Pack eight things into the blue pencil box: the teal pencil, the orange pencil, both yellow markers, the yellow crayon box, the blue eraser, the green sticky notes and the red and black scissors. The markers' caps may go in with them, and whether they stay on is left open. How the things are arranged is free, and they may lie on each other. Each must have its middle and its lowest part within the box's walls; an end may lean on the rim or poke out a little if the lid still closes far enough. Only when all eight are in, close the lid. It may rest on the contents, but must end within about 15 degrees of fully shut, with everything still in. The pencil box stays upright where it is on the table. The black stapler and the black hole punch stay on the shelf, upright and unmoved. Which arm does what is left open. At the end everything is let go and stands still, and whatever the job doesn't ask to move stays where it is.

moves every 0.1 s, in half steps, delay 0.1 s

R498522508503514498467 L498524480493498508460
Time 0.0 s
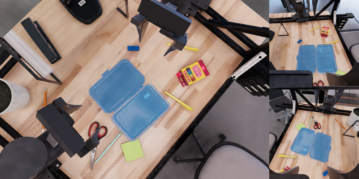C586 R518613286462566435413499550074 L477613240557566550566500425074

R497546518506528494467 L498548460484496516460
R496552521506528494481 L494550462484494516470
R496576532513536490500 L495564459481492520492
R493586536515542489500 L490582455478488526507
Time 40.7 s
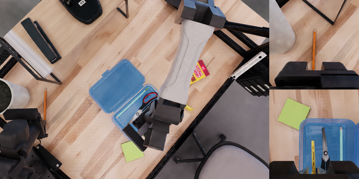C586 R522670236476594477432500573022 L414676229491583554600509503005

L495502496
L495502496
R500454500 L502464496498504501496
R501410502500496500500 L509424495500510500496
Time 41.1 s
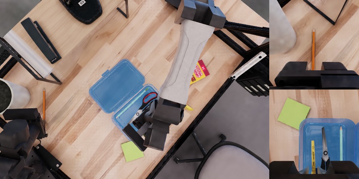C586 R523670239477595481432498573022 L413676228489585552599511503004

R505394488493482500500 L522404506503516498496
R508406474487466501500 L536388539517518493496
R519440494495454499500 L553406544517520490496
R525452500497448499500 L562432532515520489496
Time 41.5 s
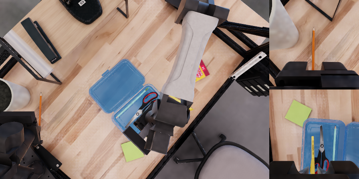C586 R524659239480596480424498565022 L415666225491587548599512496004

R527454499495448499500 L577454523510522490496
R528454500495448499500 L592464519509520488496
R524460502497456499500 L589466518507516489496
R524470505500456500500 L592468519509514488496
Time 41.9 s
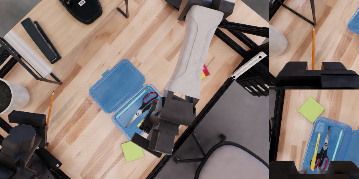C586 R527654240487596476411499546022 L426664225499587549598511481004

R525476507502456499500 L598466522510514485496
R523474501498460501500 L595464522510512485496
R523474501497460499500 L601464520507512484496
R523472503497458499500 L607466517507514484496
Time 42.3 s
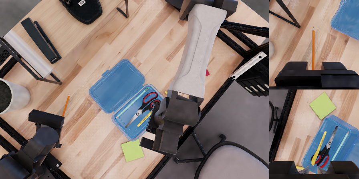C586 R530654241492597477404499529022 L438664225504588548595511472004

R521474504497460499500 L602468518507514484496
R522478506498460501500 L603468515504516484496
R526482508501458502500 L607468515503518485496
R523484508501460502500 L605468511503518485496
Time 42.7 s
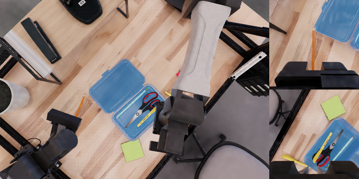C586 R533652243497597478401500511022 L450663226510588547592510463004

R525488507500458500500 L609468509503520485496
R523490508500458500500 L614468506502520483496
R520488507500462500500 L610468507500520484496
R521490509499460503500 L612470503500520484496
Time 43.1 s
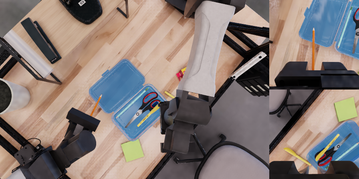C586 R536653244502598480400500492022 L463663226515588545588509454004

R523492508499458503500 L616470501497522483496
R521492504498460501500 L612472498497524483496
R521494500497460502500 L615470499496524484496
R520498502497458502500 L618472497497528486496
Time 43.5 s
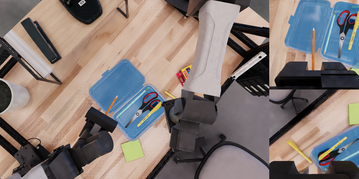C586 R539654247505599484403501474022 L476663227520588543584507446004

R519496501497462502500 L613472496497526486496
R521498500497460502500 L613472493497528486496
R520500498495458503500 L618472493497530486496
R518500499495462503500 L613472493497528486496
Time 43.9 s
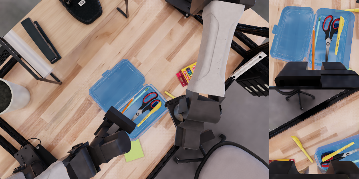C586 R542657249508599488410502457022 L490662227526588539578505438004

R521502500496456505500 L605476491495528487496
R523502501498452504500 L599480492496526489496
R518498499495462503500 L580480491496522489496
R520500498495460503500 L562490488497518490496
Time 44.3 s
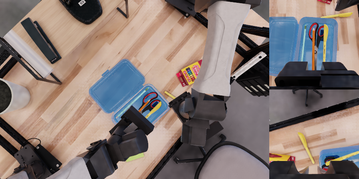C586 R546660251509599492420502440022 L501663227530589535572503431004

R521502500496456505500 L551500489497516490496
R520500498496458505500 L549508493497512490496
R516500496495464503500 L542508492497510490496
R508496493493474504500 L537504493499510489496
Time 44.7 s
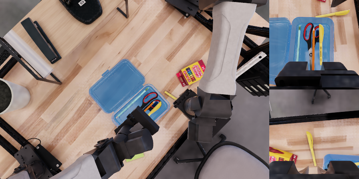C586 R549662253510599495433503426022 L503667227531589534570503429004

R504492491493480504500 L532504491497510490496
R504488491493482504500 L524510486497510495496
R507490492493484504500 L517516486495508496496
R505490493493484504500 L516518484496508498496
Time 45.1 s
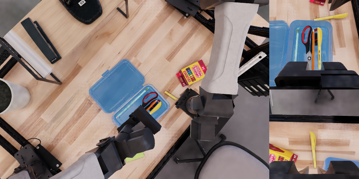C586 R550663253510599496439503421022 L506668228534587535570501428004

R505492493493486504500 L514518485496508498496
R502490492493488504500 L514512485495508496496
R501488490493492504500 L513506486496508498496
R499486489492494502500 L513502486495508499496
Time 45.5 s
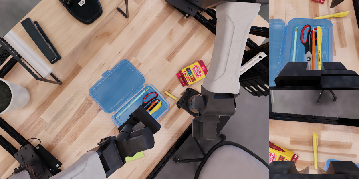C586 R551664254510599497443503418022 L506670228534587535570501428004

R499486489492496502500 L514502485495508499496
R499486489492496502500 L514500485496508498496
R499486489493496504500 L515500487496508498496
R499488494 L514498488496508498496
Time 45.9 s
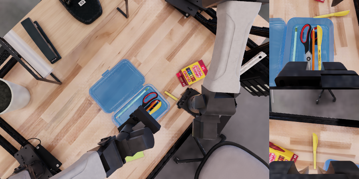C586 R551663253510599495444501417022 L506671227534587534569501428004

R500494496 L513498490496506498496
L512496493498504497496
L511494496
L509492500
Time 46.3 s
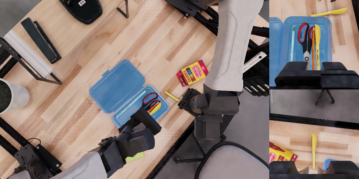C586 R551662252509599493445500417022 L507671226535588532567500426004

L508492502
L507492505
L506494506
L504494507
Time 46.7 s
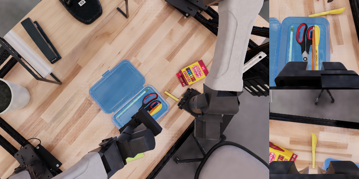C586 R551662252509599493445499417022 L507671226536588531567499426004

L501496506
L500498504
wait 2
R500518500502502499510 L501506502
R502536499502502499510 L501512502
R501550502502502499505 L499514498
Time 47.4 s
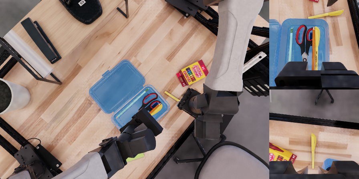C586 R551663251508599492445498417034 L509671226537587532567499426004

R503556505 L497514495
R502546508506502499500 L495510496
R501546506508502498500 L498510492
R501548506508502498500 L500508491
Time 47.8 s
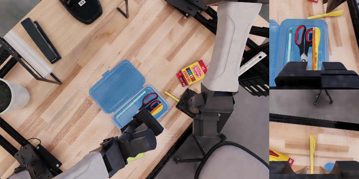C586 R551667251508599490445496417031 L509671226537587532567499425004

R502554508508502498500 L501508490
R502556512511502499500 L502506492
R502556515512502498500 L503504494
R502556515512502498500 L505502493
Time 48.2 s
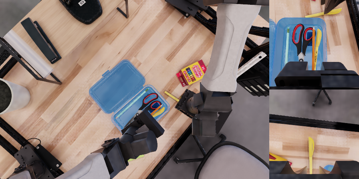C586 R551669250508599489445495417031 L510672224537587531566499425004

R502556512511502499500 L504502491
R502556512511502499500 L504502491
R502550512511502499500 L500504496
R502544515511502499500
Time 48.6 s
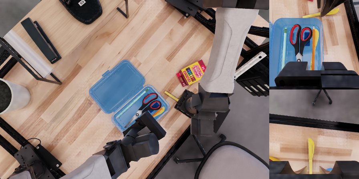C586 R551672250508599489445495417031 L511672223538587531565498424004

R501540513511502499500 L496502500
R502538512511502499500 L496502500
R502536512511502499500 L496502500
R502536512511502499500 L496502500
